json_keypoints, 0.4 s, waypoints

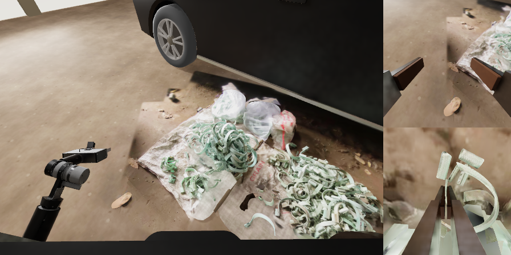R 237 -961 42, -15 -21 -97, -81 59 0, 2. L 619 464 334, 72 0 -69, 1 -100 0, 74. Base. Camera 134 -1 1038, 67 0 -74, -1 -100 -1
{"right": {"points": [255.4, -935.3, 158.3, 246.1, -967.1, 42.4, 228.2, -954.1, 42.4]}, "left": {"points": [532.3, 463.5, 416.8, 619.5, 417.0, 334.0, 618.6, 511.0, 333.6]}, "base": [0.0, 0.0, 0.000]}

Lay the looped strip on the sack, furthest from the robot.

{"right": {"points": [279.5, -896.1, 291.8, 274.6, -928.2, 175.8, 256.8, -919.0, 175.7]}, "left": {"points": [532.4, 463.5, 416.9, 619.5, 417.1, 334.0, 618.5, 511.1, 333.6]}, "base": [-0.1, 0.0, 0.000]}
